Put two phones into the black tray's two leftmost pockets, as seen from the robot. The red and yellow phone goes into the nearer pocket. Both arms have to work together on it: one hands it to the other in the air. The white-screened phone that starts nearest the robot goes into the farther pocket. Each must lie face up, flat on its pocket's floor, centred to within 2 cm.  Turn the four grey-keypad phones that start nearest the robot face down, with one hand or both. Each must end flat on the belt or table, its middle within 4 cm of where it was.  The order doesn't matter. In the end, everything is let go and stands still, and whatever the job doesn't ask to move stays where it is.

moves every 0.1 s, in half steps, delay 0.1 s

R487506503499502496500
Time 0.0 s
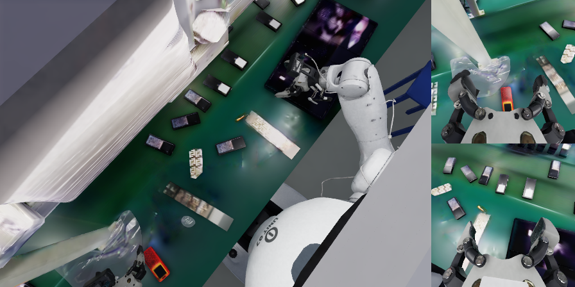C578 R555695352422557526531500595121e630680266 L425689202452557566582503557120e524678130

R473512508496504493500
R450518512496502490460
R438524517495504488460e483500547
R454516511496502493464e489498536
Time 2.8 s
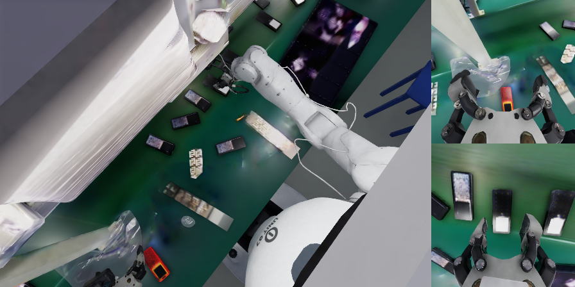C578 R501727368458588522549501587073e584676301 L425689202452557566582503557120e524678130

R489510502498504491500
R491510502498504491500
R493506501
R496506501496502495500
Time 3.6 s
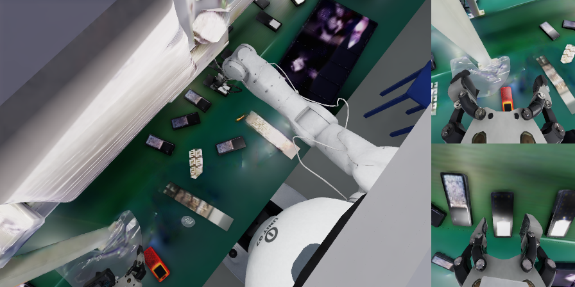C578 R498730368467592520552500585073e576672303 L425689202452557566582503557120e524678130

hold
hold
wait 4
R500510497500500500492 L505500506
R499518493500498500492 L513502512
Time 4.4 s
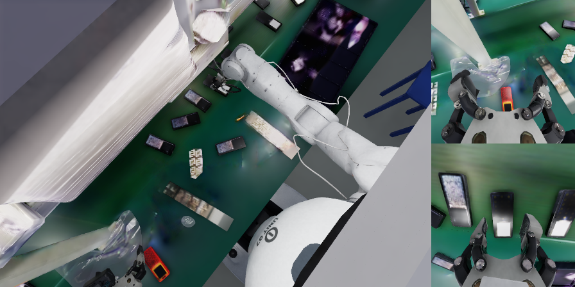C578 R498730369468592520552500585070e576672303 L425689202452557566582504557120e524678130

R501528492500498500494 L524508516497500497500
R499534493 L532514515495498494500
R500530494 L538526501493498492460
R502522496 L542536490493498492460
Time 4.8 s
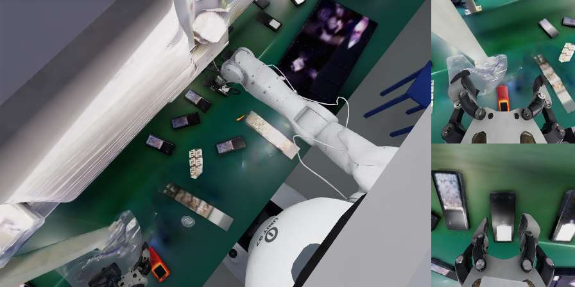C578 R498735369467592521552500585065e576672303 L430691204452560564582503558114e527678130

R502510496499500498472 L537544476492498494463
R502504496499500498472 L533544471492498494482
R499502496500500500482 L528544465493498492493
R499502498500500500482 L525540465493498492500
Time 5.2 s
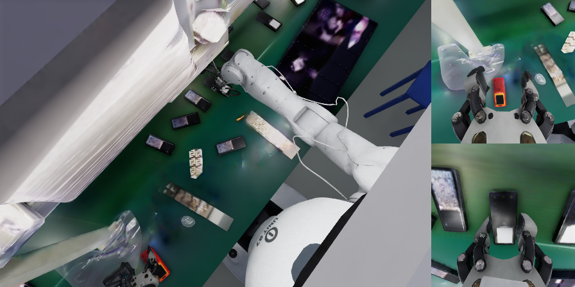C578 R498737368468592520552500585055e576672303 L437699199454565560581502559072e536674129

R499486498500498500482 L518540463492498494500
R499470498 L515538466493498495500
R517450501 L515534468495498494500
R538442504 L515532468495498494500
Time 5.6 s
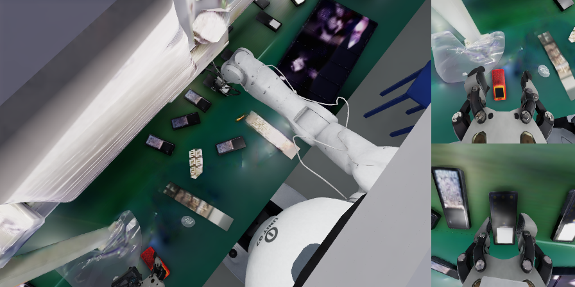C578 R499732367468593519551500586055e578672303 L440707193456570557580502560072e540671127

R534462505 L508520479
R542476503e552498511 L507518483497498497500
R560480498e569498512 L505516485
R579478505 L507520481495498497500
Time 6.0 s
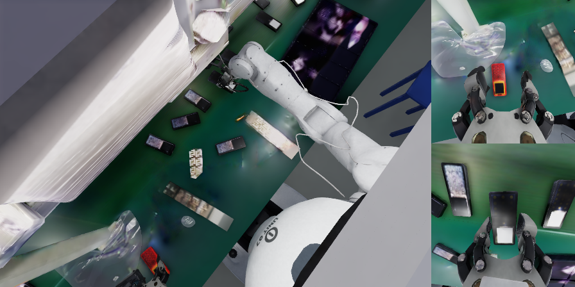C578 R508725368467592520551500586055e586673304 L442710189457571556580501560072e542670127

R551488501 L504514486
R551490501 L504512489
R562490498 L504516486497498497500
R579488502e583480507 L507520483
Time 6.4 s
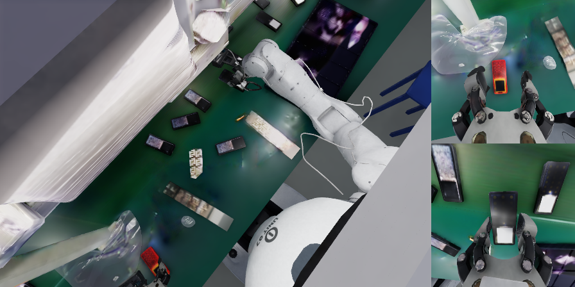C578 R519722368467592520551500586055e598672305 L443713187458573554579501561072e543669126

R549494502e562474513 L505512488
R554496504503502497490 L505512488497500497500
R561498497 L505516485
R565496502 L505516485497498497500
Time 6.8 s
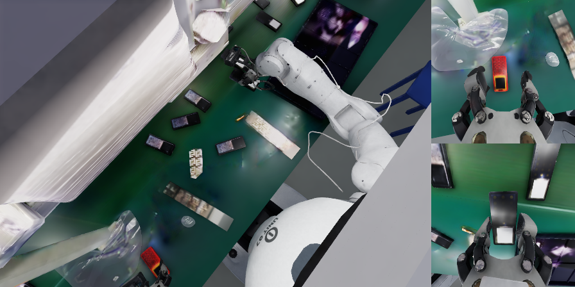C578 R531721368467592520552500585055e611668305 L443715185459574553579501561072e544668126

R565496502e565466502 L504518483496498495500
R569496500e572458501 L504518483495498497500
R555500502 L502512487
R547502499 L504512489497498497500
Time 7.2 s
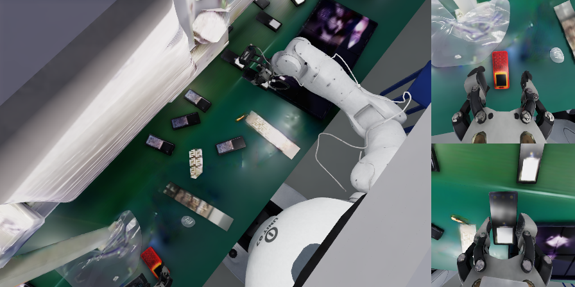C578 R543721368468592521553499585055e623663304 L444718182459576550579501562072e544668126

R552500499 L505516488496498495500
R564500503e552464492 L505520485496498495500
R561502500e547464490 L505518485496498495500
R555504499 L505518485
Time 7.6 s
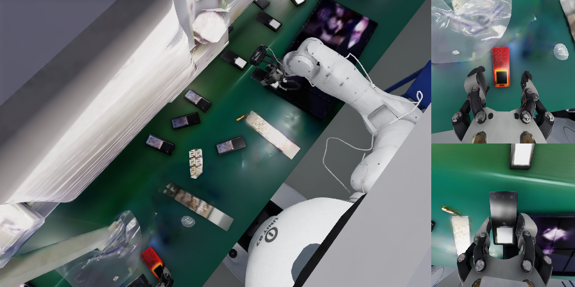C578 R553721368467592520552500585055e630659302 L445721180461578548578500563072e544668125

R548504498 L504516486495500497500
R541504498 L504516486495500497500
R538504501 L502514490496498495500
R534504499 L503514492
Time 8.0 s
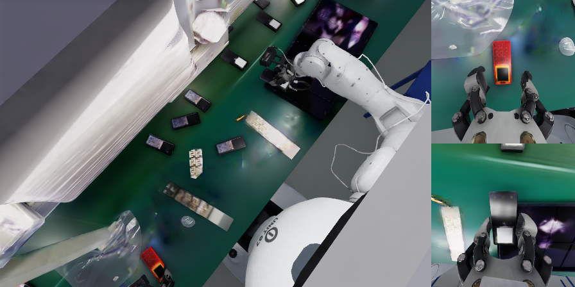C578 R561722368468592520552499585055e636656299 L446724177462581545578501563072e544668125

R531504499 L500512494497500497500
R527506498 L502512493495500497500
R526506499 L502510496
R524506500 L502510496497498497500
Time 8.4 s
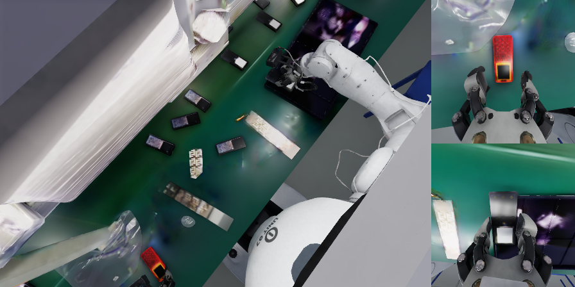C578 R566723368468592520552500585055e639655297 L446725176464582544577501563072e544668125

R523506502 L502510496496498495500
R520506501 L500510497
R517506501 L500508500497498497500
R514506501 L500510497
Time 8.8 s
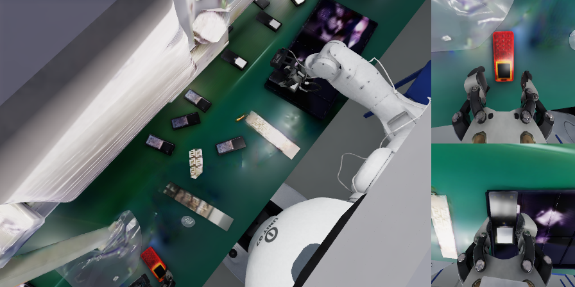C578 R571724368468592520552500585055e640655295 L446728175465584541576500565072e543668125

R514508501 L499508498497500497500
R508506501 L499506498
R508506501 L498504501497500497500
R507506502500502500490 L501506502
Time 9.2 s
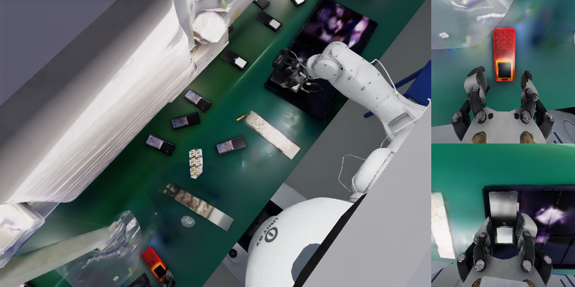C578 R572725368468592520552499585055e641656294 L446729175467586539576500565072e542669125

R507508502 L500506503499498498500
R504508502 L500508500
R503506500 L500504500
hold
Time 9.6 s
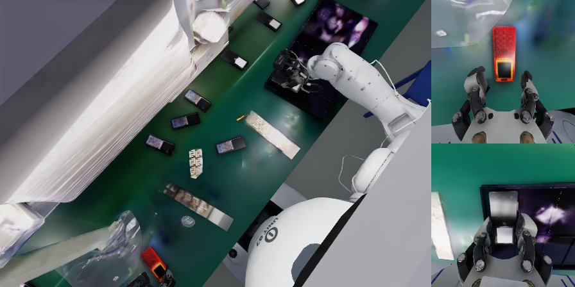C578 R573727368468592521553500585055e641656294 L446730175467586538576500565072e541669125

hold
hold
R497510497 L501510502499500498492
R495520491 L504518502499500498492
R496526493 L506526500500500500494
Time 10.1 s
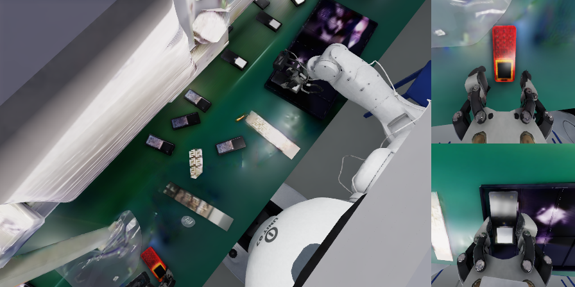C578 R573729367468592521553499585055e641656294 L447731175467587538576500565065e541670126

R497526497 L504528502
R500522500 L506526500
R499520498 L503520500
R497516500 L500510500500500500472
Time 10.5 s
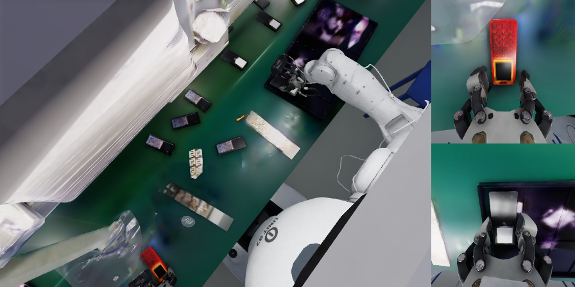C578 R573733367468592521553499585055e640658293 L447736175467587538576500565064e542670126

R497512500 L501502502500500500472
R498506501500500500514 L501500502500500500482
R500500500500500500508 L501500502500502500482
R500498500500500500506 L500500500500502500482
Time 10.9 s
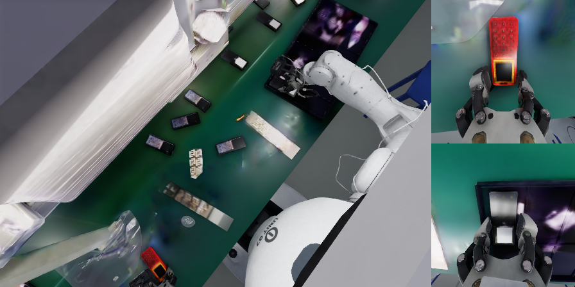C578 R573735367468592521553500585063e639658293 L447736175467587538576500566054e542670126

hold
R500484500 L500488500
R500468500 L500478500
R496450498501498502500 L504462510501506502490
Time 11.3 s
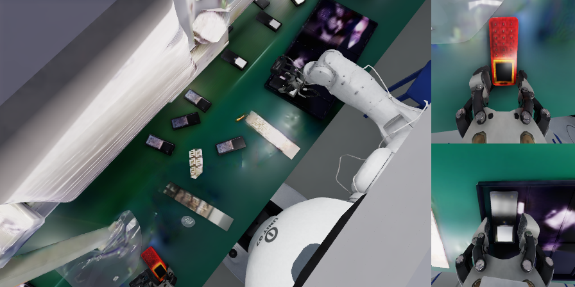C578 R573732367468593520553500585063e640657293 L447735175468587538576500565054e542670126

R495442494503494500500 L510454521504510502490
R490450485506490500500 L518462542507518505490
R486464478506488500500 L525474556507524505490
R486474472504488499500 L531482563508526503490
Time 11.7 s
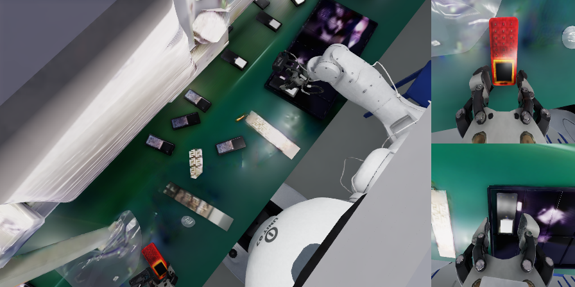C578 R570723364466592521548498588063e642655292 L451728183471584545583499556054e542669125

R486476472504490499517 L531484566508522503490
R483478472504490502517 L532488567505520503490
R483482472504492502512 L533490572505520503490
R491488481503494500500 L521490551505514503490
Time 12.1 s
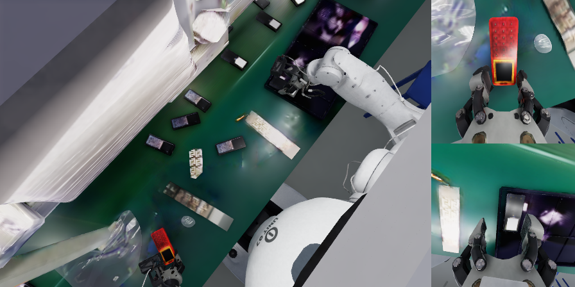C578 R567718359464591521542495591080e644655290 L457725196476582552590499544054e541669125

R490488482503494500500 L521492551507514502490
R486486478503494500500 L526494560505516503490e485506498
R483484472503492500500 L532492570505518503490e482508500
R490490479502494499500 L522492550504512502490
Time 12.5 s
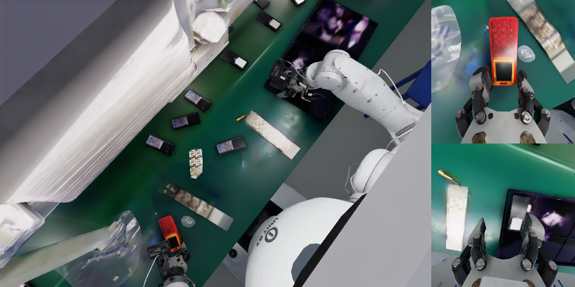C578 R565716354463590521538494592080e645655288 L462725207480580557594499534054e539671126

R489490481503494500500 L522492550504512502490
R486488478503494500500 L524496558505514503490
R483488472503492500500 L532494570507516502490
R490492482 L524496548504512502490
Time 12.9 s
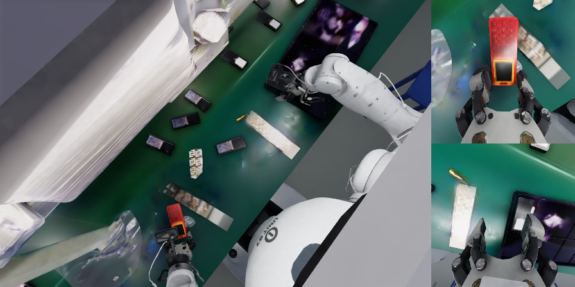C578 R562714351462590521534492594080e646655287 L466724216484578561596499527054e537673127

R489492481503494500500 L522496550504512502490
R486490478503494500500 L526498560504514502490
R483488472503492500500 L533496572507516502490
R489492481 L524498548506512500490
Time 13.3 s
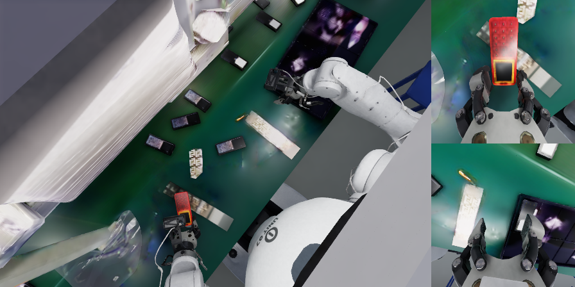C578 R559712346461590521529490595080e646655286 L472723229489575565599500517054e534676131

R489492481503496500500 L524498548506512500490e479512510
R487492476503494500500 L527498559505514503490
R482492470503492500500e506490500 L532496570505516503490
R489496481502494499500e505488503 L522498550504512502490
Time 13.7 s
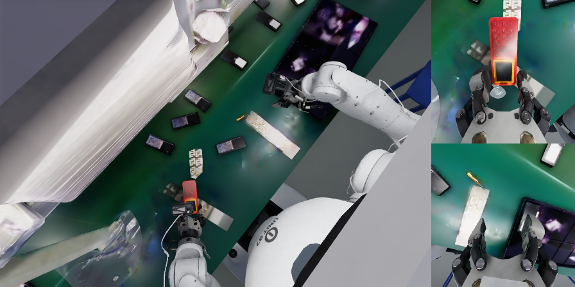C578 R556710342460589522526488596080e647655285 L478723240494573568600501507054e530679135

R487496479503492500500 L522498550504512502490
R486494475503492500500 L527500559505514503490
R482492468503492500500 L535496570507518502490
R489496478 L524498548504514502490
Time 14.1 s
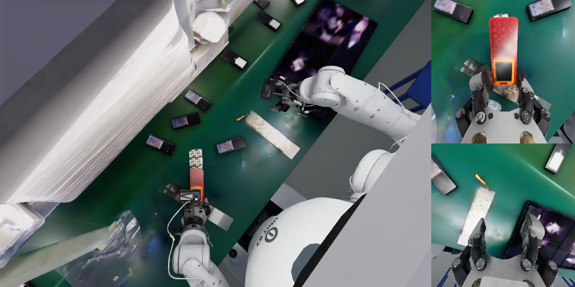C578 R554709338459588522522487597080e647654285 L482723249499571570600502500054e527682140

R487496479502494499500 L521498548504512502490e470512521
R485496476503492500500 L527500559505516503490e464512526
R481492472504490502500 L534498569507520502490
R487496479503492500500 L522498547504514502490
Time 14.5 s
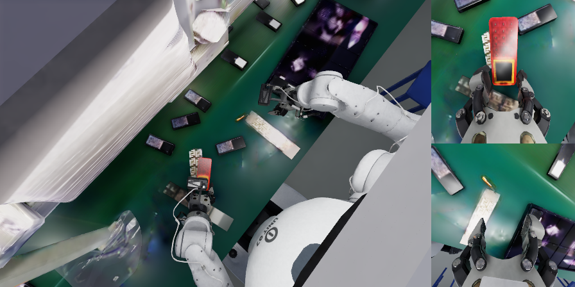C578 R551707334458588521517485597080e647654286 L487722260506568573599503489054e522684145

R487498479502492499500e501490507 L521496548505514503490
R483496475503490500500 L527498559505518503490
R481494472503490500500 L532498567507520502490
R482496470504490499500 L532498567508520503490e449506539
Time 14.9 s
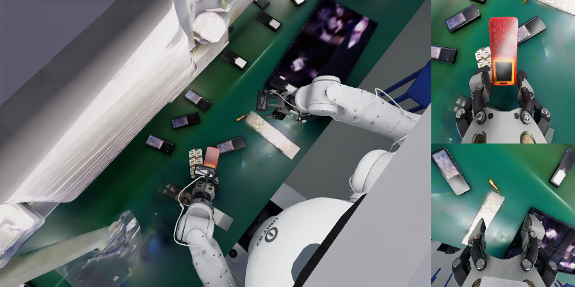C578 R547706329456587520511483598080e647653287 L494722273514565574597506477054e516686153

R481496472506488500500 L532500567508522503490e442504540
R483496478504490502500 L522500550505518503490
R484498479503490500500 L522498550505520503490
R483498475504488499500 L530498559508524503490
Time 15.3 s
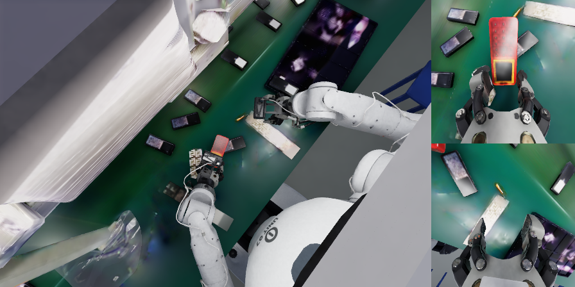C578 R545706325454587520505480598080e647652288 L499722282522562575593509466054e508687160

R480496475506488500500 L530498562510524505490
R479496476504488502500 L527498556507524505490e439488548
R482498479504488502500 L525498550507524505490e433484545
R484500482506488500500 L517500546508524506490
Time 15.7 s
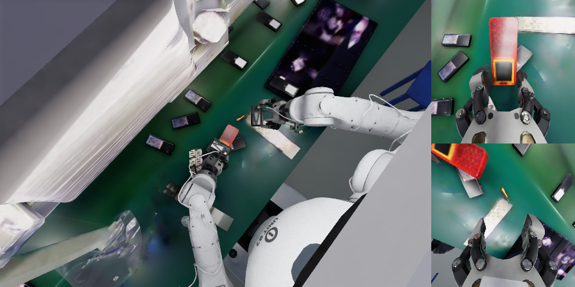C578 R541705321452586519496476597080e647651290 L506721295535558574585514449054e499685171

R484500482506488500500 L517502541507522505490
R486500483504488502500 L517500538507522505490
R487500485504488502500 L516498534507522505490e446472542
R488502486504490499500 L514500531507522505490e442468540
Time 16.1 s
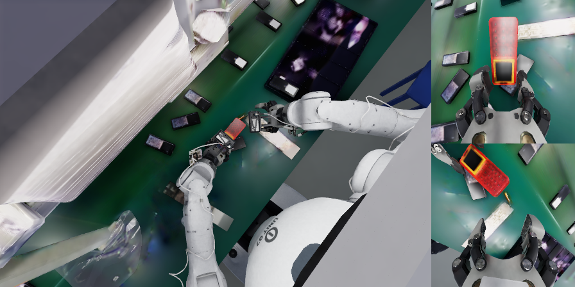C578 R538705318450585519489473596080e646650292 L510721303545554571576519437054e491681180

R488502486504490499500 L507502526505520506490
R488500489506488500500 L510502523505520506490
R489502491504488502500 L513498524507522505490
R489502491503488500500 L510498521507522505490e457458545
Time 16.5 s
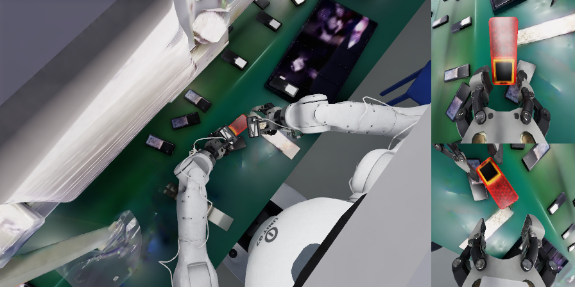C578 R536706316449584517482469593080e645649294 L513721308554552566565525428054e483675188

R491504492504490499500 L506498519507522505490e456454547
R490504495506488500500 L503502516507524508490
R492506494506486500500 L505502514507526508490
R495510497506486500500 L508498515508530506490
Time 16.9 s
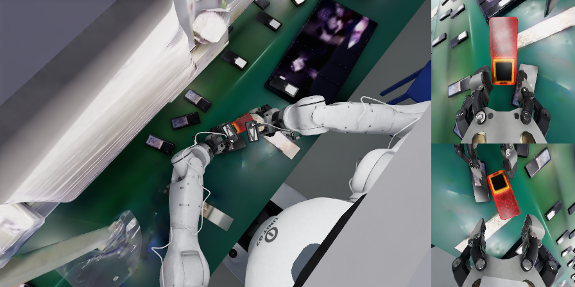C578 R534706314447583516474466590080e645647296 L516720311563550559551531419054e478667198

R495512497506486500500 L504498510508530506490
R493514498506486500500 L499498508509528508490
R493514498504492499500 L498496504505516506490
R494512502 L498494501
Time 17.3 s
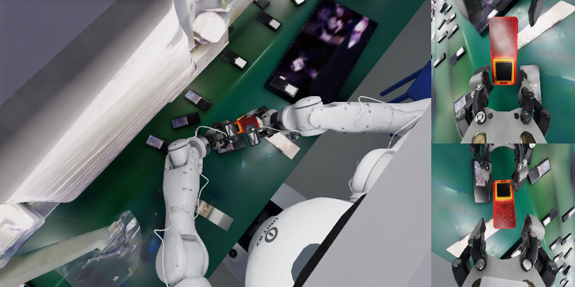C578 R532709314445582514466463586080e644646297 L517719313572549550534537414054e477659207

R495508504 L502496499e487488501
R495508504 L503492500e486488499
R494508502 L500496497
R496506501 L502494499
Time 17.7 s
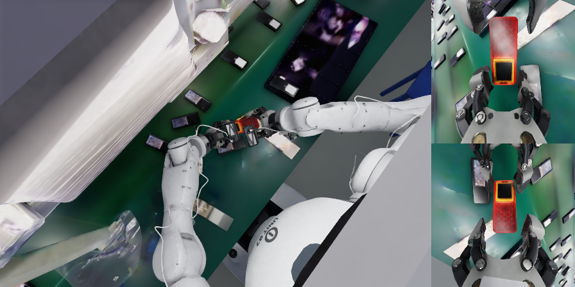C578 R531710314445583514466463586080e643646299 L517718312571550549534537414054e476657208

R497504503 L503492500
R495506504 L503492500
R497504503500500500460 L503494500
R498502501500500500460 L502496499
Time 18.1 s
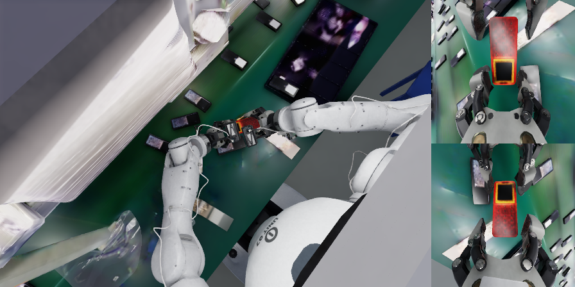C578 R530711314445583514466463586069e642646299 L518717312571550549534537414054e475657207

R498500501500500500468 Le491492502
R500500500500500500482 Le491490502
R498500501500500500482
R500500503500500500482
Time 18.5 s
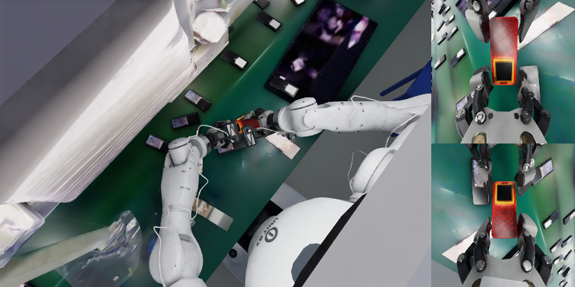C578 R530711314445582514466462586055e642646300 L518717312571550549534537413054e475656207

hold
hold
hold
hold
